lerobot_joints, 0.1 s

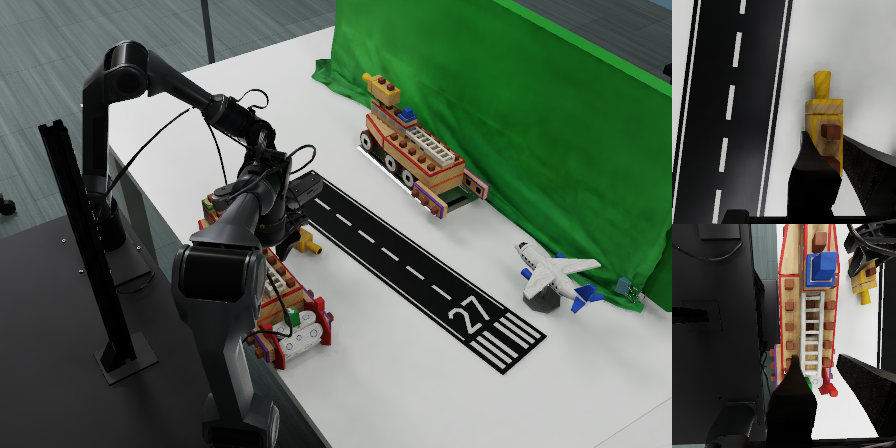R joints 49 85 -66 8 69 -45, 173 -61 150, 0 17 -99, 100 0 0, 52. L joints -24 106 -59 -26 38 71, 309 100 18, 9 -32 -94, -96 -27 0, 31. Camera -192 -832 994, 41 62 -67, 84 -55 0
{"right_j1.pos": 48.5, "right_j2.pos": 85.0, "right_j3.pos": -66.5, "right_j4.pos": 7.9, "right_j5.pos": 68.7, "right_j6.pos": -44.6, "right_grip.pos": 52, "left_j1.pos": -24.0, "left_j2.pos": 105.6, "left_j3.pos": -58.7, "left_j4.pos": -26.5, "left_j5.pos": 37.7, "left_j6.pos": 71.3, "left_grip.pos": 31}

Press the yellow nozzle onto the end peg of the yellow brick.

{"right_j1.pos": 48.5, "right_j2.pos": 85.0, "right_j3.pos": -66.5, "right_j4.pos": 7.9, "right_j5.pos": 68.7, "right_j6.pos": -44.6, "right_grip.pos": 52, "left_j1.pos": -24.3, "left_j2.pos": 105.3, "left_j3.pos": -58.3, "left_j4.pos": -26.5, "left_j5.pos": 36.8, "left_j6.pos": 71.5, "left_grip.pos": 0}
